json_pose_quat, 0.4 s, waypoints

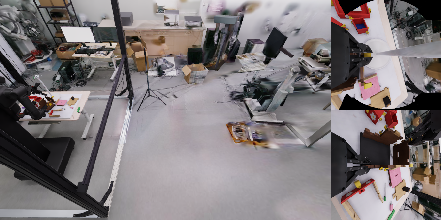R 289 -55 41, 67 -22 -71, -30 -95 0, 10. L 509 8 128, 48 -15 -86, -30 -95 0, 18. Camera -1253 -1711 1713, 67 -1 -74, -2 -100 0
{"right": {"position": [0.289, -0.055, 0.041], "rotation": [0.059, 0.913, -0.141, 0.378], "gripper": 0.010}, "left": {"position": [0.509, 0.008, 0.128], "rotation": [0.040, 0.954, -0.146, 0.259], "gripper": 0.018}}

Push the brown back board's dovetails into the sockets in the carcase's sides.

{"right": {"rotation": [0.056, 0.914, -0.140, 0.378], "gripper": 0.000}, "left": {"position": [0.501, 0.011, 0.125], "rotation": [0.041, 0.953, -0.147, 0.263], "gripper": 0.000}}
